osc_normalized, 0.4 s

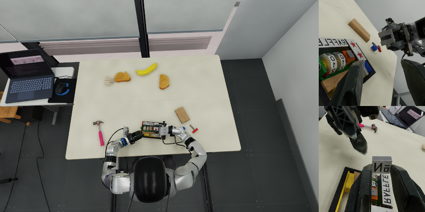R 285 -3 116, 19 96 -18, 93 -12 35, 21. L 261 63 103, 38 -92 -4, -60 -28 75, 44. Camera 68 -35 1104, 35 -2 -94, -7 -100 0

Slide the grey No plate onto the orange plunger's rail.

[-0.024, 0.013, -0.041, -0.356, -0.165, 0.245, 0.76, 0.018, 0.052, -0.064, 0.234, -0.354, -0.131, -0.11]
